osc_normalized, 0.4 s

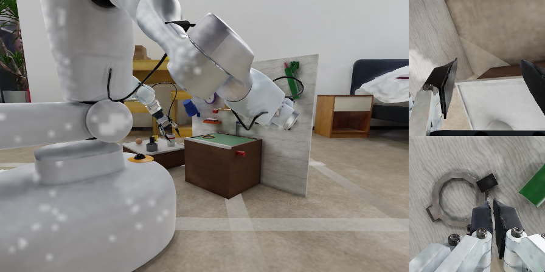R 622 -275 395, 91 42 0, 21 -45 87, 3. L 456 316 195, 49 -19 -85, -80 29 -53, 59. Camera -212 -768 448, 62 76 -18, 77 -63 0

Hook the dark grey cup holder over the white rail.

[0.002, 0.000, 0.002, 0.000, 0.000, 0.000, 0.94, -0.243, 0.253, -0.001, 0.301, 0.243, -0.047, -0.54]
